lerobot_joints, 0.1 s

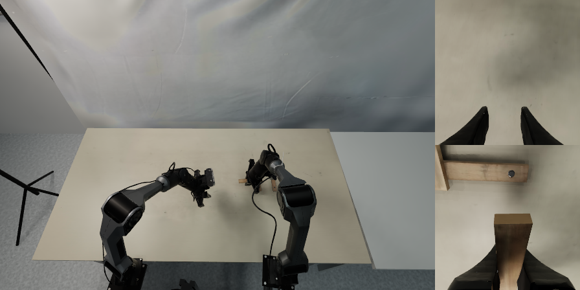R joints 8 113 -72 21 54 81, 354 -185 60, -3 30 -95, -100 -4 1, 14. L joints -33 110 -67 -37 38 75, 300 2 79, 7 -46 -88, -99 -15 0, 35. Camera -99 -50 1043, 56 1 -83, 0 -100 -1
{"right_j1.pos": 7.5, "right_j2.pos": 113.4, "right_j3.pos": -71.9, "right_j4.pos": 21.4, "right_j5.pos": 54.5, "right_j6.pos": 81.2, "right_grip.pos": 14, "left_j1.pos": -33.5, "left_j2.pos": 109.6, "left_j3.pos": -67.3, "left_j4.pos": -36.6, "left_j5.pos": 37.5, "left_j6.pos": 75.4, "left_grip.pos": 35}

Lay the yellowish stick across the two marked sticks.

{"right_j1.pos": -0.6, "right_j2.pos": 115.6, "right_j3.pos": -75.3, "right_j4.pos": 19.4, "right_j5.pos": 56.7, "right_j6.pos": 76.9, "right_grip.pos": 0, "left_j1.pos": -31.1, "left_j2.pos": 109.2, "left_j3.pos": -64.0, "left_j4.pos": -37.9, "left_j5.pos": 37.5, "left_j6.pos": 78.4, "left_grip.pos": 35}
